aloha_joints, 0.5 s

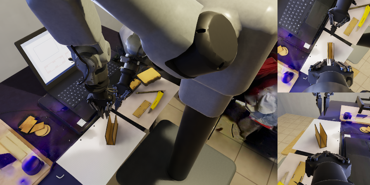R joints 13 66 -93 93 56 -3 -18, 297 169 35, -19 73 -66, 97 25 0, 0. L joints 104 65 -32 -131 -107 23 -5, 252 262 139, -2 2 -100, -82 -57 0, 14. Camera -107 516 763, 41 -51 -75, -78 -62 0
[1.822, 1.132, -0.553, -2.291, -1.870, 0.400, -0.095, 0.16, 0.219, 1.153, -1.618, 1.625, 0.969, -0.049, -0.319, 0.00]

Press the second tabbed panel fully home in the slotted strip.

[1.819, 1.164, -0.546, -2.290, -1.885, 0.360, -0.082, 0.16, 0.256, 1.111, -1.609, 1.651, 0.977, -0.034, -0.354, 0.00]
